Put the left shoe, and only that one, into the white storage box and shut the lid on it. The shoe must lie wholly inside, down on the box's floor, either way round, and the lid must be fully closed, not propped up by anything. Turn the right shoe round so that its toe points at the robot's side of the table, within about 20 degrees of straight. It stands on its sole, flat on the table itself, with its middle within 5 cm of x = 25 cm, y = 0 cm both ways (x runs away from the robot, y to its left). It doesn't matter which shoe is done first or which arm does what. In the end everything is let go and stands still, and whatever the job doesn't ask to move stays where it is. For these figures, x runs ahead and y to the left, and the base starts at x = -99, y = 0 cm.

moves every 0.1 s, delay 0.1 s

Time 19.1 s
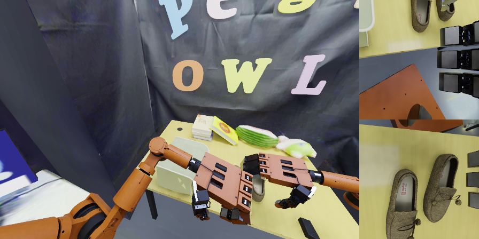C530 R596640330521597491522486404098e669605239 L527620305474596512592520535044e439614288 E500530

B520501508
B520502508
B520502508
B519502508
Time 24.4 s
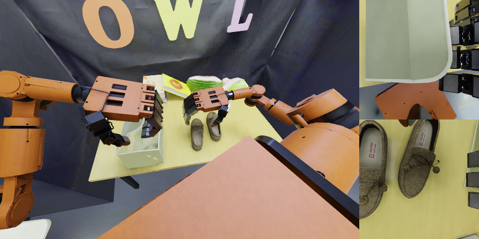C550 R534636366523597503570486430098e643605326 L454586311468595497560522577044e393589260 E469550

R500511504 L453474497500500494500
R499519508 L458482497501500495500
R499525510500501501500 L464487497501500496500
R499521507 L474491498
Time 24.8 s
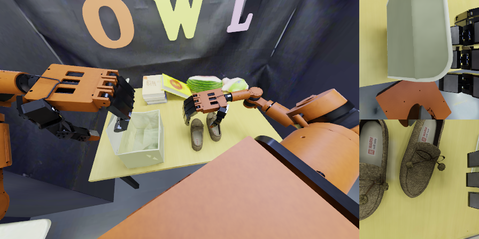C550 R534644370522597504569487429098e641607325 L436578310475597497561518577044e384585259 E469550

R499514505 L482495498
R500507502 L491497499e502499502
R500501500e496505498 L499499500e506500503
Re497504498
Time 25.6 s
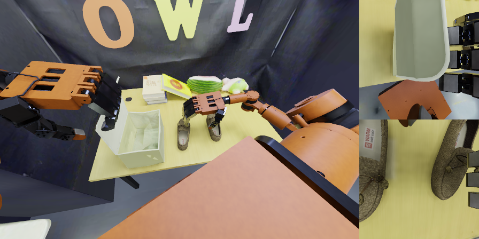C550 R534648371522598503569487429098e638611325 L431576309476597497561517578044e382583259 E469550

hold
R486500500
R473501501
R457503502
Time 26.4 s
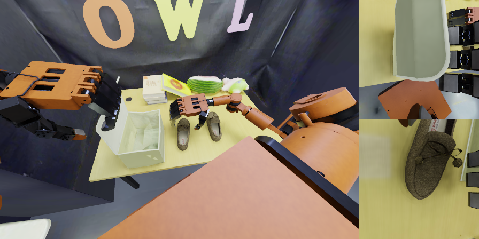C550 R513657372522597503568486428098e622621329 L431576309476597497561517578044e382583259 E468550

R497537498
R496524499499499500490
R494514499499500500490
R493506500500500500484
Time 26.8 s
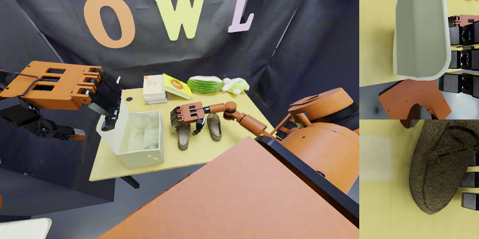C550 R511669372523597502568486428089e617625326 L431576309476597497561517578044e382583259 E468550

R492501500500500500482
R495499501500500500489
R497500501500500500487
R499498500
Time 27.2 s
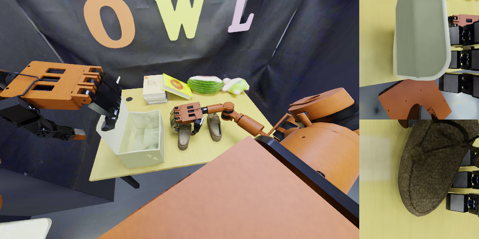C550 R509668372522598502568486428058e615626327 L431576309476597497561517578044e382583259 E468550

R500496500
R500480501
R500464500
R501466501e503496504
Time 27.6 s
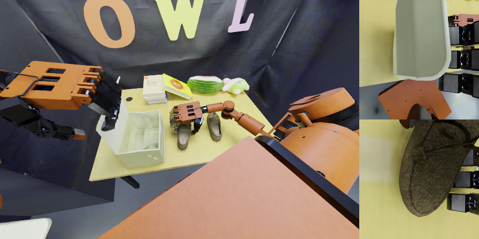C550 R508661371523597501569485429059e616625328 L431576309476597497561517578044e382583259 E468550

R500473502e499498503
R500486500
R500497500
hold
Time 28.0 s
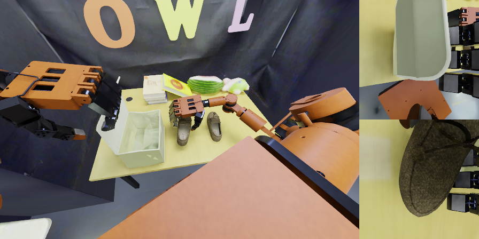C550 R508654372522597502569486429059e616624330 L431576309476597497561517578044e382583259 E468550

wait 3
R496487501
R491475501
R484458503501501501500
R478445506502502500500
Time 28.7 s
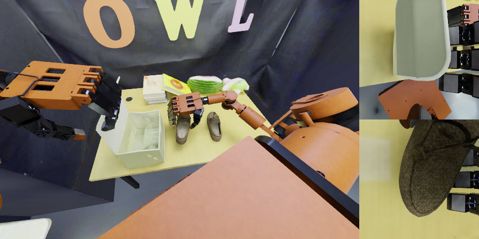C550 R505644371523597501568485429059e614622334 L431576309476597497561517578044e382583259 E468550

R475442506503502500500
R474443505503502501500e473492525
R468454498503505502500e471497517
R461465491504507502500
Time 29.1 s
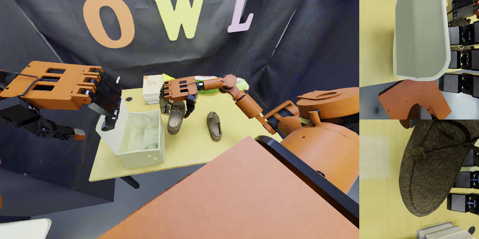C550 R493621373521598502564488424059e606619343 L431576309476597497561517578044e382583259 E468550

R454478484505509503500
R450490478505510504500
R450495472505511504500
R452500469505511504500
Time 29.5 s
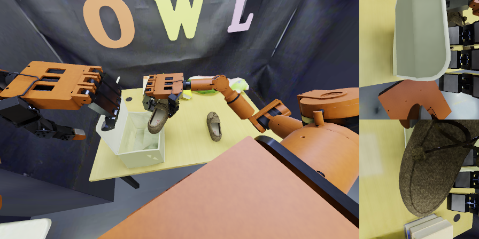C550 R473615363517598504553494415059e593622343 L431576309476597497561517578044e382583259 E468550

R456501467506510504500e456524471
R460503465505510503500
R470502472504507502500
R480501480502504502500
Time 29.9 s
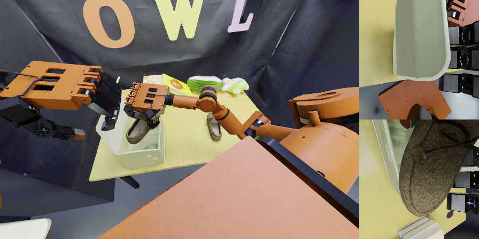C550 R456617347514599508542502409059e578630333 L431576309476597497561517578044e382583259 E468550

R490500491
R497499498
hold
hold
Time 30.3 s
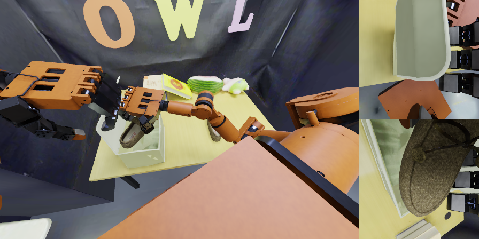C550 R454617346513599508540503409059e574632327 L431576309476597497561517578044e382583259 E468550

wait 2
R500506500500501499500
R499513501500502498500
R498522501499503498500
R498530501498504498500
R499534501497504497500
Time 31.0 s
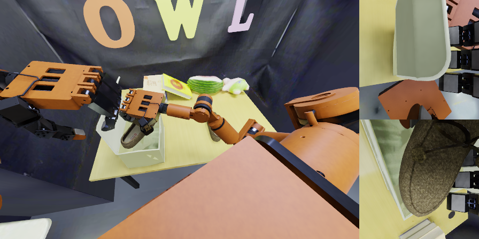C550 R453625347515599507536501407059e575634323 L431576309476597497561517578044e382583259 E468550

R499535500498503497500
R499537500499502497500
R499538499498501496500e510501498
R500539499498501496500e509500501
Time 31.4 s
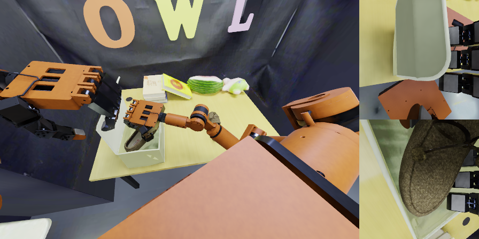C550 R452641346521598503533496406059e578636318 L431576309476597497561517578044e382583259 E468550

R501539501499501496500
R500534500499501496500
R500529499499500497500
R500521500
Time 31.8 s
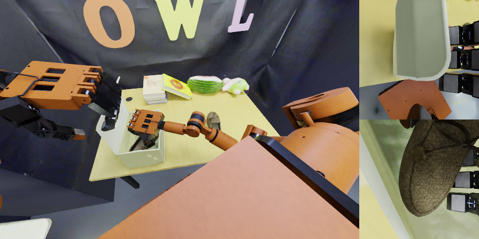C550 R453656347526596502531493405059e580637317 L431576309476597497561517578044e382583259 E468550

R500514500499500499500
R500507500499500499514
R499502500500500500514
R499500500500500500512
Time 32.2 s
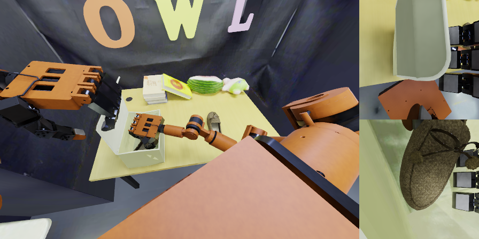C550 R452660347527596501532492405072e581637317 L431576309476597497561517578044e382583259 E468550

R500500499500500500509
hold
hold
hold
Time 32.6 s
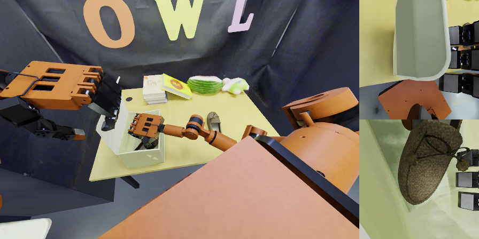C550 R452660347527596501532492405081e581637317 L431576309476597497561517578044e382583259 E468550

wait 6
R500490500
R500480501501500502500
R500466501501499504500
R500454501501499505500
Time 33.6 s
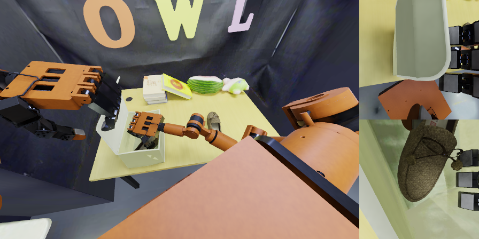C550 R452652346524597502533493406081e580636319 L431576309476597497561517578044e382583259 E468550

R500450501502499505500
R500449500502499505500e494492520
R503448501502499505500e494489525 Le507501503
R505445504503499505500 Le507501503
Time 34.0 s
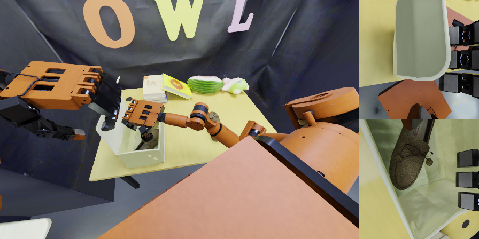C550 R453630346517599505534499406081e579633326 L431576309476597498561517578044e383583259 E468550

R517457514502498503500
R528469523501496502500
R541485534500494500500
R550495541499493498500
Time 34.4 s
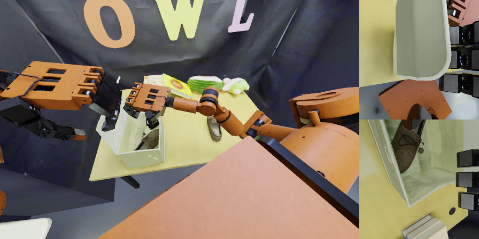C550 R464616355513599507540501409081e589624338 L431576309476597498561517578044e384584259 E468550

R554499540498493498500e577454535
R557501539497493498500e576451524
R560502536497493498506
R560501529495493499506
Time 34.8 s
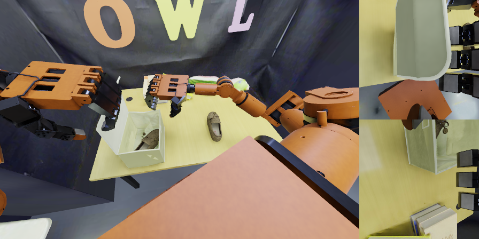C550 R488617373516598509550500413086e616610348 L431576309476597498561517578044e384584260 E468550

R561502523494493499505
R563506520495492498500
R562510517496492498505 Le506500502
R561512516496493499500e517499483 Le506500502
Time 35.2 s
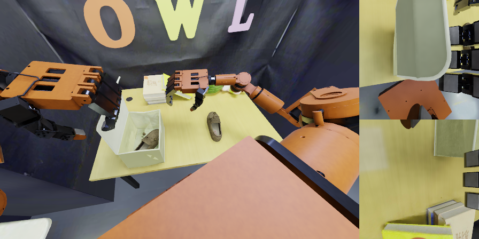C550 R514619383518598506559494420095e631604342 L431576309476597498561517578044e384584260 E468550

R560518511496492499500e513501484
R558522507497493498500
R557525504498493498500 L499499507500498499500
R556529503498493498500 L498498515500496498500
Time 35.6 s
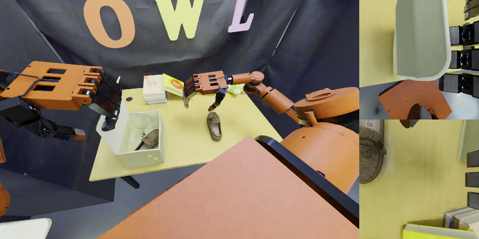C550 R539629388520598505567490427096e637603336 L431576310476597497560517578044e385583260 E468550

R555529501498493498500e501505493 L497498525500494498507
R555530501498494498500e496508496 L496498532500492498507
R541524501498495499500 L497498527500493498500
R528515501498496500500 L498498520500495498505
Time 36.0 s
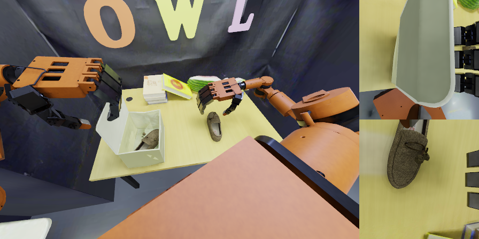C550 R562641389523597504573486433096e638604334 L429576322480598495552515584050e385580261 E468550

R514507500 L499499509
R503501500
hold
hold
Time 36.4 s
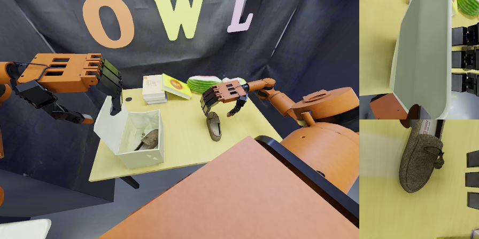C550 R565643389522597504574486434096e637604335 L429575324481598495551514585053e385579262 E468550

hold
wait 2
R500510500 L507502500499501501500
R500520500 L514504500
R500534499500501499500 L525508499500501503500
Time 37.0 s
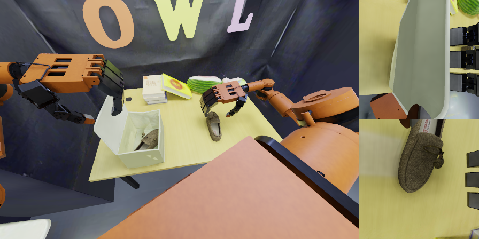C550 R565646390521598505574487434096e636606335 L432576324480598495552515584053e387580262 E468550

R500546499 L533512499500502504500
R500543498 L538516492499503505496
R499536499e481516500 L540519486499505506500
R496523499500500500492e484513501 L541524481499506507496
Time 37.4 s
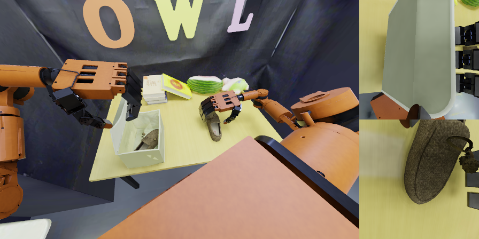C550 R565665389523597505574486434096e632611334 L448583321472596495554520582049e394585262 E468550

R494515499500500500492 L542528478499507507495
R493506500500499500483 L539535483499506507500
R493501501500500500482 L537540488499504507500
R495500501500500500489 L533545493499502507500e508516492
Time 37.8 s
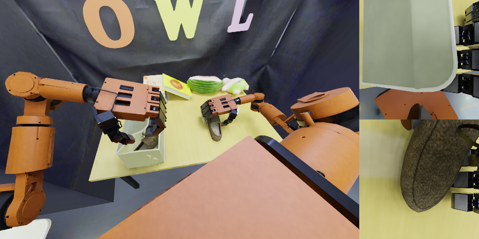C550 R562668389523597505574486434070e628614334 L464597314461592496558528577044e402592260 E468550

R497500500500500500488 L530549497499501507500e505513492
R499497500 L523551500500500507500
R500496500 L517553501500500507500
R500480500 L512548501499500506500
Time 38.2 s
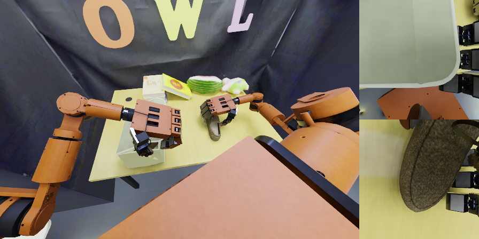C550 R561668389523597505574486434060e628613334 L475619313452588496556534576044e405599257 E468550

R500464500 L507543500499500505500
R501465501 L504537500499500504500e497506495
R500473501 L503533499499500503500e495504496
R500486501 L504529500
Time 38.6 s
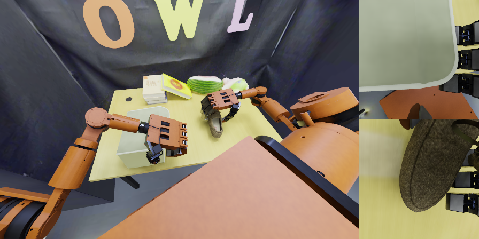C550 R561654389523597505574486434060e632610334 L477636313446584495553538575044e408603254 E468550

R500496501 L506526501
L517519500
L527511501
L526504501
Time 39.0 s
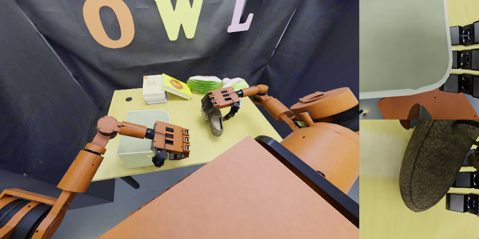C550 R561653389522597505574486434060e632610334 L484645314446584495553539575044e410604254 E468550

L522500501e507491506
L511500501e501493504
L502499501
hold
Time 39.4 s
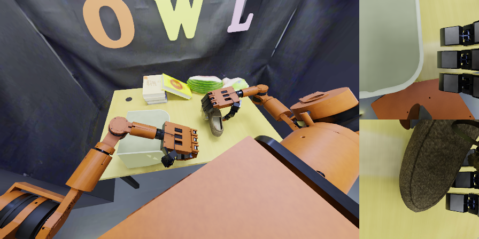C550 R561653389522597505574486434060e633610334 L489645314446584495553539575044e413602255 E468550

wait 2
R496499507500506500500 L500487500501500499500
R491498514499512499500 L500475500501500496500
R484497524499522498500 L499457500501500492500
R479497532499529497500 L498443500501499490500
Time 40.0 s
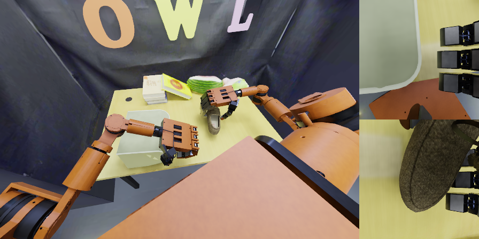C550 R557652395524597499560484422060e635610331 L489635314451587496555535576044e411601255 E468550

R478497535499531497500 L492442499501499490500
R478497535499531497500 L487447497501499491500e477491504
R478497531499532497500e499507489 L471462492501497495513e465498497
R478497526499532497500e501502495 L457474489501495497513
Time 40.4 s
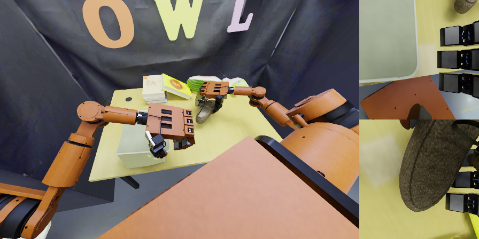C550 R547651409524596483517479404060e638610326 L483612312463593496557526578054e402599255 E468550

R485502518500527496500 L447484486501494499517
R491499511503517498500 L467494492501497500516
R489498505503511497500 L465495491500497500500
R491499506501515498500 L474495492
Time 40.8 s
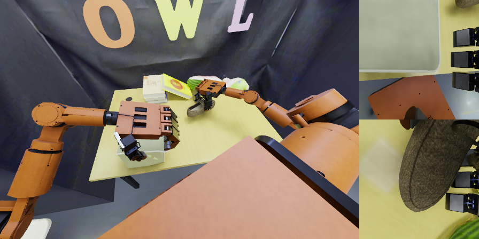C550 R540651412519595474487476404060e636612324 L465608307464593494552526581070e389602250 E468550

R490499508502518497500e450550478 L466495491501496500516
R494502506501518498500e448548476 L475496492501497500515
R491502504499524499500 L466495491500496500500
R484502501498530499500 L463493489500496500507
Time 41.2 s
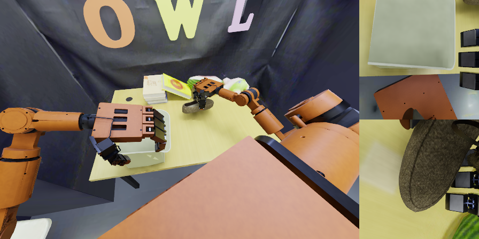C550 R536651415514594470460478411060e613627316 L453606303465593492548525584085e380603246 E468550

R480501500498533500500 L468495491500497500508
R476503496498532500500 L484498496
R478504495498532500500e399500471 L496500499
R478505494498532500500e413487478
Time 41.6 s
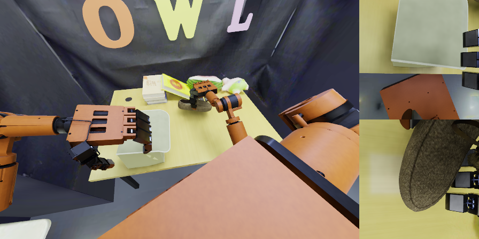C550 R526651414495594465423474441060e571636304 L444604301465593491545525585092e374604242 E468550

R479505494499531499500
R479504493499531499500
R480505492498531499500e455476521
R480506496498530499500e466474537
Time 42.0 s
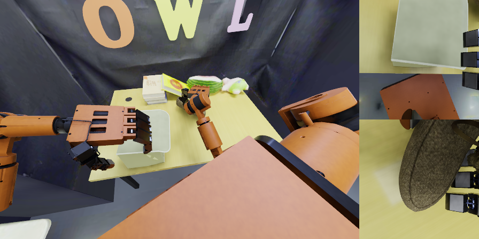C550 R516655412477592469406471484060e542627304 L444604301465593491545525585092e374604242 E468550

R482508500499530499500
R482511501499527499500
R484513502499524499500
R489510503500516500500e483464537
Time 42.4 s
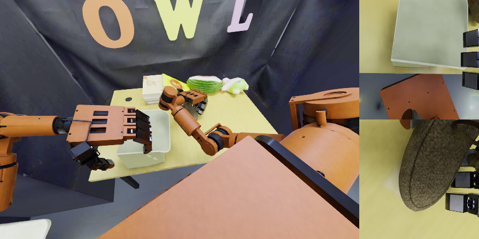C550 R509661413466592480407471524060e529613319 L444604301465593491545525585092e374604242 E468550

R496511500499507499500e494479524
R498508501
R500506500
R500503500
